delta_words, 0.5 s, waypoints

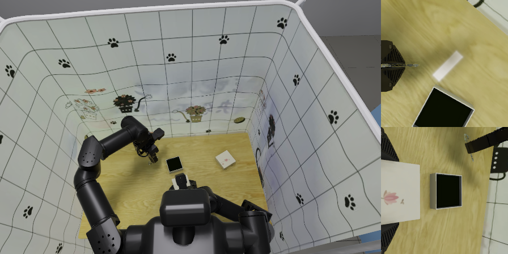R -48 1224 427, -20 77 61, 95 0 31, 89. L -214 1226 574, 0 100 1, 73 0 -68, 5. Camera 1285, 0 84 55, 100 0 0

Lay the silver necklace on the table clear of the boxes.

R right 0 tipaway 0 close 8 L left 29 down 25 near 2 tipaway 0 close 5
